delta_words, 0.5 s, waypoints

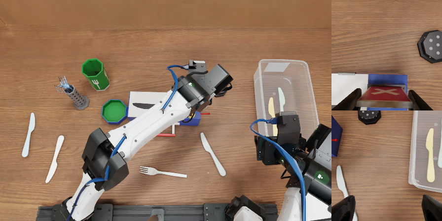R 285 651 158, -6 82 57, 100 1 8, 66. L 84 710 335, 3 85 53, 100 -1 -3, 46. Camera 861, -1 94 35, 100 1 0

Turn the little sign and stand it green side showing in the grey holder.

R right 0 open 1 L down 2 tipaway 0 close 3
